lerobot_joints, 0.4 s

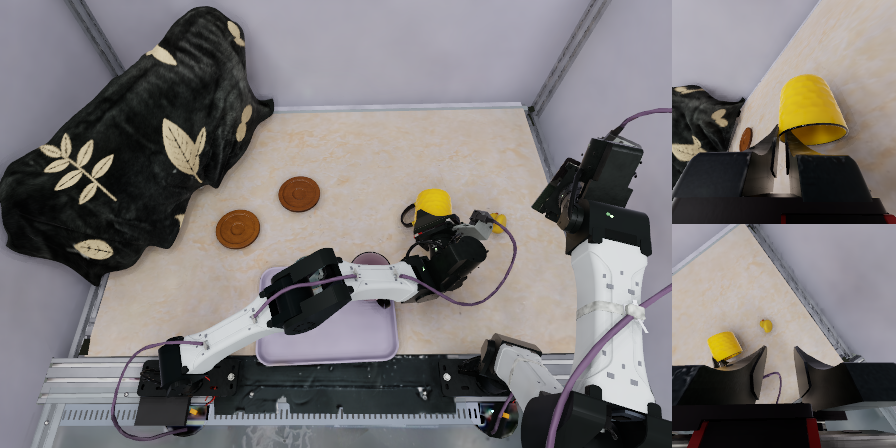R joints -18 57 60 -42 11 13, 266 -414 240, 65 -41 -64, -56 -82 -5, 44. L joints -71 154 115 20 -67 33, 348 -201 74, 99 -5 -13, -13 -65 -75, 8. Camera -113 -17 855, 49 2 -87, 0 -100 -2
{"right_j1.pos": -18.0, "right_j2.pos": 57.3, "right_j3.pos": 59.8, "right_j4.pos": -42.2, "right_j5.pos": 10.8, "right_j6.pos": 13.1, "right_grip.pos": 50, "left_j1.pos": -71.3, "left_j2.pos": 153.9, "left_j3.pos": 115.2, "left_j4.pos": 20.2, "left_j5.pos": -67.4, "left_j6.pos": 32.9, "left_grip.pos": 9}

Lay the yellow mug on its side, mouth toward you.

{"right_j1.pos": -18.0, "right_j2.pos": 57.3, "right_j3.pos": 59.8, "right_j4.pos": -42.2, "right_j5.pos": 10.8, "right_j6.pos": 13.1, "right_grip.pos": 51, "left_j1.pos": -71.1, "left_j2.pos": 154.1, "left_j3.pos": 115.3, "left_j4.pos": 22.6, "left_j5.pos": -66.7, "left_j6.pos": 33.8, "left_grip.pos": 0}
